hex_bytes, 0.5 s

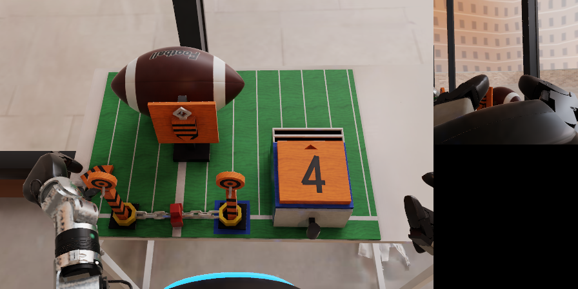R 243 543 250, -66 -40 63, 68 3 73, 35, tips -13 62 129, -14 105 126, -48 44 59. L -290 726 371, 40 86 32, -65 2 76, 53, tips 13 55 125, 13 118 133, 47 44 55. Camera 757, -5 85 52, 100 5 0

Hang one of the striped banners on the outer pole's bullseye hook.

8008008008008008009378008008008008008008008008008337FF8A580C81180963B800800800800800800800800800
